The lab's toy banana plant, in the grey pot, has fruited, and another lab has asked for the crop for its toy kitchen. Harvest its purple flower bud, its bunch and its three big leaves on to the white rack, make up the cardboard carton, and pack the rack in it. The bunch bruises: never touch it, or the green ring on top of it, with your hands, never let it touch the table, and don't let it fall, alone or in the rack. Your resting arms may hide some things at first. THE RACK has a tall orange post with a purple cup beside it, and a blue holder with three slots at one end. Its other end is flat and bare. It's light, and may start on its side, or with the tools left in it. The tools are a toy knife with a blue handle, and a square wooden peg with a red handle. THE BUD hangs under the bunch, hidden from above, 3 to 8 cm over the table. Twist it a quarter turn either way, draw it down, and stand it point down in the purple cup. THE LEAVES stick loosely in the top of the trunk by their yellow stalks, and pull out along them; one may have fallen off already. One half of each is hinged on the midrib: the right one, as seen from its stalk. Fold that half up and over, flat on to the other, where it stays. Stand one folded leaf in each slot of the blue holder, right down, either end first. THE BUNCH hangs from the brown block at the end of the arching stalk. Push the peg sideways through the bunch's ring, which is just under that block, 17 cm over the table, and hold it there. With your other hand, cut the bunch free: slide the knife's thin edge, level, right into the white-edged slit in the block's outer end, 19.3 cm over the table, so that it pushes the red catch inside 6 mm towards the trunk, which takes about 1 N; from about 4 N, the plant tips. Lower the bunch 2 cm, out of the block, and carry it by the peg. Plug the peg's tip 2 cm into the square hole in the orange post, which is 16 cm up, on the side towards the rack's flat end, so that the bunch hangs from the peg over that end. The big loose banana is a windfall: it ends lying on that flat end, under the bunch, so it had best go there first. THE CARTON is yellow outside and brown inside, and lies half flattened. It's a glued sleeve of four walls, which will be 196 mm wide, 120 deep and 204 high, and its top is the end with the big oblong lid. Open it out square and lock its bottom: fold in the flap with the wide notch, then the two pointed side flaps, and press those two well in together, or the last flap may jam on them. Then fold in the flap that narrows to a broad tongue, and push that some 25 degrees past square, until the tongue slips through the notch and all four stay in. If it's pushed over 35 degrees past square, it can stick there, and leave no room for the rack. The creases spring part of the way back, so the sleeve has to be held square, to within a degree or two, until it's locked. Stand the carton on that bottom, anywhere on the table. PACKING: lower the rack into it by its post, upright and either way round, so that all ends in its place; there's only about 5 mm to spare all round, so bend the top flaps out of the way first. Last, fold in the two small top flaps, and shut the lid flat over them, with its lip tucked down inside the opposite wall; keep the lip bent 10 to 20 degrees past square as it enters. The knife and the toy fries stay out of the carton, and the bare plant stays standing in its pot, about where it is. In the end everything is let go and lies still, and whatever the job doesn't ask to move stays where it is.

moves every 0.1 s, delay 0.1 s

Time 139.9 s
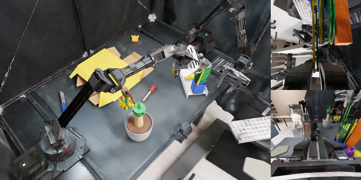C551 R601702410429506429429500571042 L583677425586550507508500400008

L503477497501500495494
L503476498501500495494
L503477498501500495494
L503478499501500496494
L503477497501500496494
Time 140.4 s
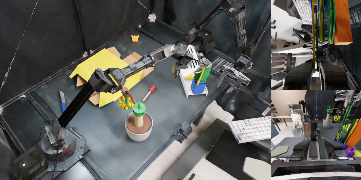C551 R601702410429506429429500571042 L583677425587550507508500400008

L503477496502501496494
L503476497501500495494
L503476496501500495494
L503480496501500496494
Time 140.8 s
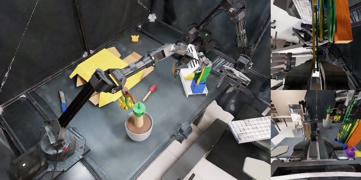C551 R601702410429506429429500571042 L583676426587549507508500400008

L501484497501500497494
L502486496
L500489497
L500491497
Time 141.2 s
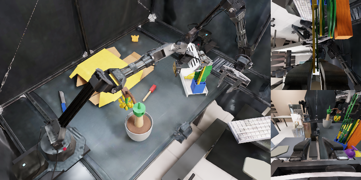C551 R601702410429506429429500571042 L583674426588547508509500400008

L500493497
L501498497
L501502497
L501501497
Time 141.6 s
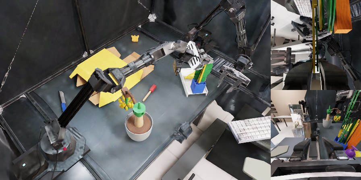C551 R601702410429506429429500571042 L583671426588546508509501400008

L501502498
L501502498
L501502497
L500502499
L500502499
L500502499
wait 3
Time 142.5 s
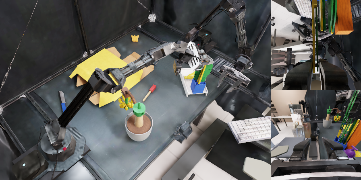C551 R601702410429506429429500571042 L583672426588546508509500400008

hold
L500498500
L500497500
hold
hold
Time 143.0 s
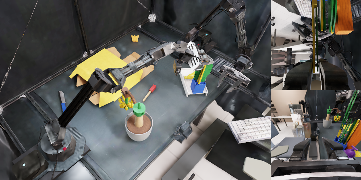C551 R601702410429506429429500571042 L583672426588546508509500400008

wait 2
L500500501
L500500503
L500501503
L501502502
L500506502
L500509503
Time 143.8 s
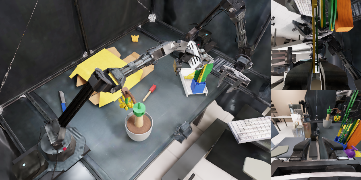C551 R601702410429506429429500571042 L583670425589546508508501400008

L500512503
L500512503
L500511503
L500510501
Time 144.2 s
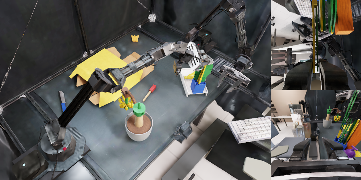C551 R601702410429506429429500571042 L584672426589546508508501400008

L500511502
L499510503
L499506502
L499504501
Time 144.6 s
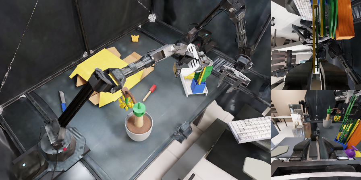C551 R601702410429506429429500571042 L584675426588546508508501400008

L498502502
L499501502
hold
L499501501
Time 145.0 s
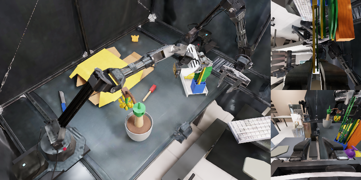C551 R601702410429506429429500571042 L584675426588546508508500400008

L499501501
L499501502
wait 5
L499501502
L499500502
hold
hold
hold
hold
L499506501
L499512501
L499515502
L499512501
L499509501
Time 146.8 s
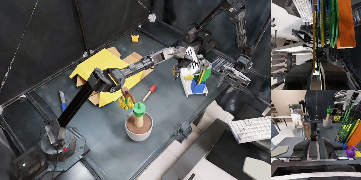C551 R601702410429506429429500571042 L583680425588546507508501400008

L499505501
L499504501
L499506501
L498508501
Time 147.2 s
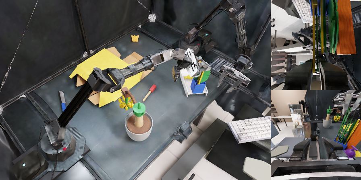C551 R601702410429506429429500571042 L583682426588546507508500400008

L499507500
L499504501
hold
hold
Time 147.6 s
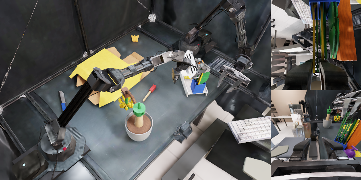C551 R601702410429506429429500571042 L583685425588546507508500400008

hold
L500499500500500500514
L500499500500500500509
L500500500500500500506
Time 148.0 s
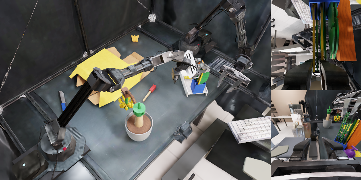C551 R601702410429506429429500571042 L583684426588546507508500400013

hold
hold
hold
hold
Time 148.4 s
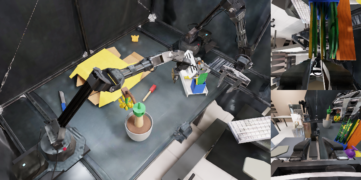C551 R601702410429506429429500571042 L583684426588546507508500400016

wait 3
R497493487498496498500 L497494500
R494485474497492496500 L495487500
R489480465496491494500 L493481500
R489483473497493496500 L494487501
R490481474497492496500 L491489499499500502500
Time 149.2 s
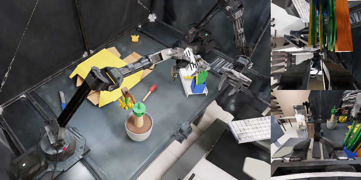C551 R599698402436507424424504565042 L582680426589546508508501400016

R490479472496491496500 L487489499498500503500
R486475469495490496500 L485487498498500503500
R487480477496493497500 L488490499
R485480479497493498500 L479496498497500506526
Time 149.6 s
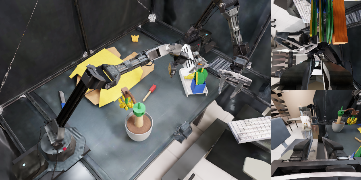C551 R596692392444506417418510556042 L578675426588548507508500400016

R483478477497491498500 L468501497494500510526
R478474474497490497500 L459502496493499512516
R480479481497494498500 L468504498494499509500
R479481485498494499500 L468506498494499509500
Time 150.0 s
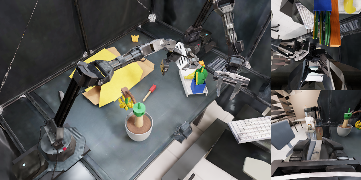C551 R590685384453505412413514547042 L567674425583556505509495401041

R477481485499493499500 L465510496493498511500
R469479483499493499500 L459511497492498512500
R472483488499495499500 L469509499494498509500
R471488492501496499500 L468511500494497509500
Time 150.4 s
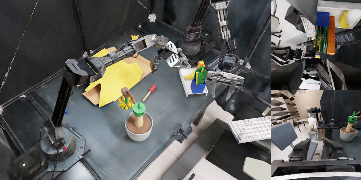C551 R582679379460504408410515540042 L555674424576565502512489401041

R469491494503496499500 L464514498493497510500
R461492495504496499500 L459515497492496512500
R467494497503498499500 L469514499494497509500
R468500501505499499500 L468516499493497509500
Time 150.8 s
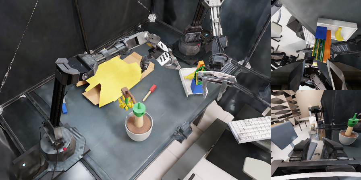C551 R571677376464508407408515536042 L543676424569573500517484403041

R468504505507499499500 L465517498492496510500
R461506507508499499500 L459519498491495511500
R467504506506500499500 L468517499493496509500
R469507509507501499500 L468517499493495509500
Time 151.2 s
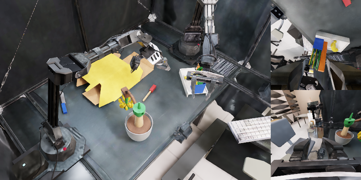C551 R559678378466516407408513536042 L531678424562579498523479405041

R471511512508501498500 L465519498492494510500
R466515515510502497500 L460520498492494511500
R471511513508502498500 L468518500493495508500
R473512515508502498500 L468518499493494508500
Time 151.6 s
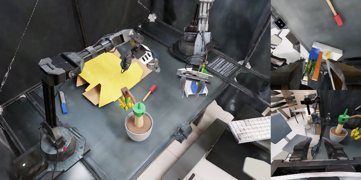C551 R549683381466526410408510538042 L519681423554584496531476408041

R474515518509502497500 L464520497492493509500
R471519522511503497500 L459522498491493510500
R475514518508503497500 L467520499492494509500
R478514519508503497500 L468520498493493508500
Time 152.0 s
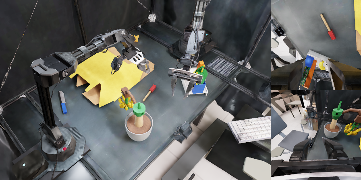C551 R541688387465537414409508541042 L507684423548588495540473413041

R478517522510503497500 L464521497492493509500
R475520527511504496500 L460522497491491509500
R479516521509504497500 L467520499493493508500
R482516523509504497500 L467520498493492508500
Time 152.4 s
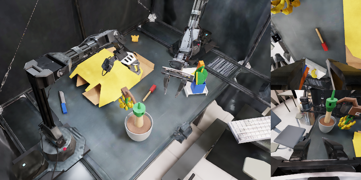C551 R534695395464549420411506544042 L495687423542591494550471418041

R484518526510503496500 L465521496492492509500
R482521530511504495500 L459523496491490509500
R484516524509503496500 L467520497492492507500
R487515525509503496500 L467521497493492507500
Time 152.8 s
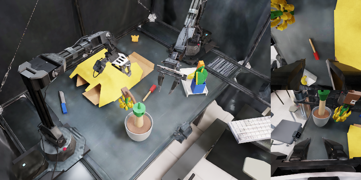C551 R528701403464559428412504548042 L483690423536593493560471425041

R489518529510503495500 L464522495493491508500
R487521534512503495500 L459523495492489508500
R490516526509503496500 L467520495493491507500
R492515528509503496500 L467521495493491507500
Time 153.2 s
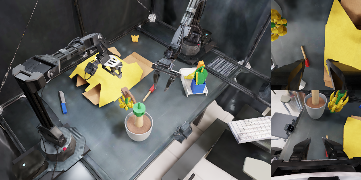C551 R524707413465570437414502550042 L472694423531595492570472434041

R493517531510503495500 L465522492493490507500
R493519536512504494500 L460524493492488508500
R494515528509504495500 L468521494493491506500
R496514529509503494500 L467522493494491506500
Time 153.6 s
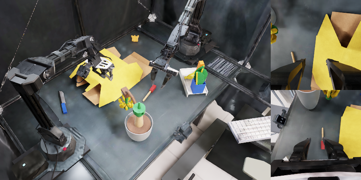C551 R523713423468579447415500553042 L460697422526596492579474444041

R498516532510503493500 L465522491494489507500
R498519539512504492500 L460524491494487507500
R498515530509503495500 L468521492494490506500
R499508516504502497500 L468522490494490506500
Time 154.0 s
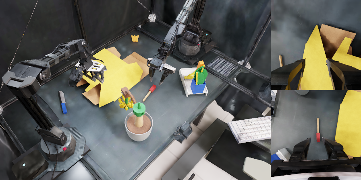C551 R522718434472587458417500555042 L449701420522597493586478455041

R500503505 L465523489495489506500
R500501502 L460524488495487506500
L468521489495490505500
L469521487495490505500
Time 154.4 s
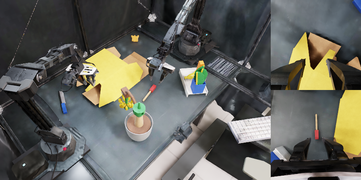C551 R522720437473588460417500556042 L437704418518598495593482467041

L466523485495489506500
L461524484495487506500
L469522486495490505500
L470521485496490505500
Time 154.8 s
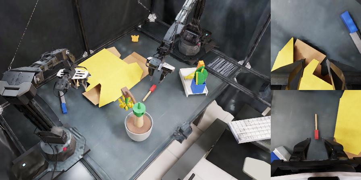C551 R522720437473588460417500556042 L426708415513599497597487480041

L468523482497489505500
L464524480497488505500
L471522482496490504500
L476520482496492504500
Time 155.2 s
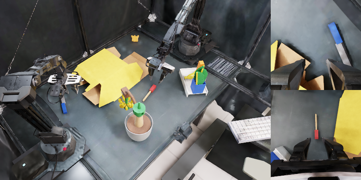C551 R522720437473588460418500557042 L415712411508600501599492493041

L480519483497493504500
L482518483496493503500
L485517485496494502500
L487516486495495502500
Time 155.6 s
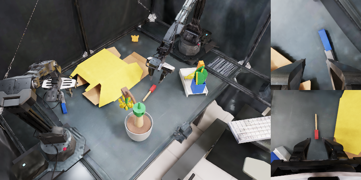C551 R522720437473588460418500557042 L408715408504600504600496501041

L490516487495497502500
L492515487495497501500
L493514488495497501500
L493514488495497501500
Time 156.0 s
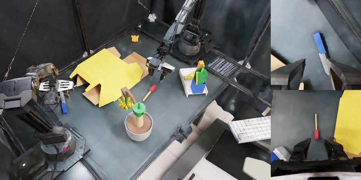C551 R522720437473588460418500557042 L405716406501600505600498506041

L493514488495498501500
L495513490495498500500
L498513490495499499500
L499512491494500499500
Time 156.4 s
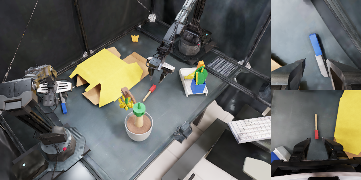C551 R522720437473588460418500557042 L403717405500600506600500509041

L500512491494500499500
L501512492494500500500
L501512492494500499500
L501509493495501500500
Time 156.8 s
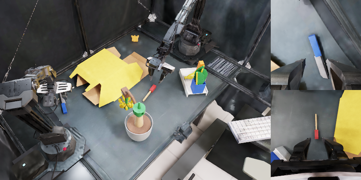C551 R522720437473588460418500557042 L402718405500600505600499509041

L501506495497500500500
L501503497
L501502499
hold
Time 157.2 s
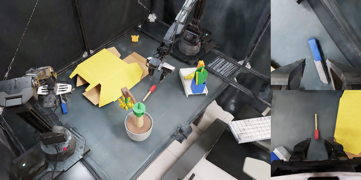C551 R522720437473588460418500557042 L402720403500600502600500509041

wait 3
R497508497 L501509499
R495515495 L501516498
R495518495 L501519498
R495515495 L501516499
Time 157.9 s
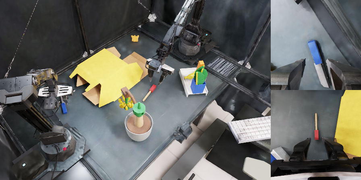C551 R521723437474588461417500556042 L403723402500600501600500509041

R496512495 L501513500
R497509496 L501512499
R498508497 L500510500
R499505497 L500506500
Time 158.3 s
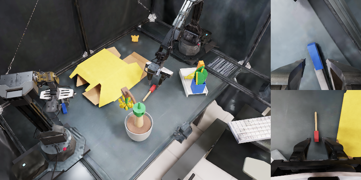C551 R520727436473588461417500556042 L403728402500600501600500509041

R499505497 L500506500
R501508498 L500507500
R501508498 L500508500
R501507499 L500506500
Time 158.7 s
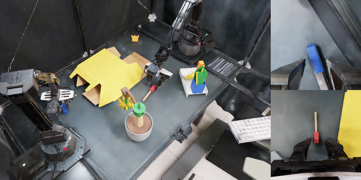C551 R520729435473588460418500557042 L403730402500600501600500509041

R502505500 L500504500
R502503500
R502502500
R502502500
